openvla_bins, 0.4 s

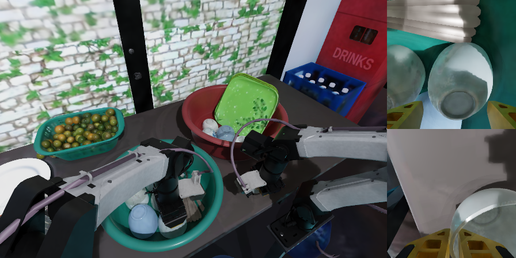R 225 199 685, -3 69 72, -36 -68 64, 5. L -66 233 592, 0 74 67, 41 61 -67, 56. Camera 651, 0 -74 -67

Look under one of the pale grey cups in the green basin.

128 128 128 128 128 128 0 128 128 128 128 128 128 156
